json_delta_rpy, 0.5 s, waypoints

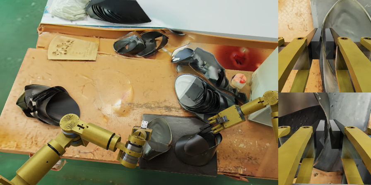R 445 -321 78, -17 54 -83, 95 32 1, 8. L 408 -5 99, 40 -9 -91, -12 -99 4, 6. Camera 58 15 1179, 47 3 -88, 10 -100 2

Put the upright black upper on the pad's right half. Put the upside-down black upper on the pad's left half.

{"right": {"position": {"x": -2.0, "y": 2.0, "z": -2.5}, "rotation": {"roll": 0.0, "pitch": 0.4, "yaw": 0.0}, "grip": 0.44}, "left": {"position": {"x": 0.6, "y": 0.8, "z": -2.3}, "rotation": {"roll": 0.0, "pitch": 0.0, "yaw": -0.3}, "grip": 0.44}}
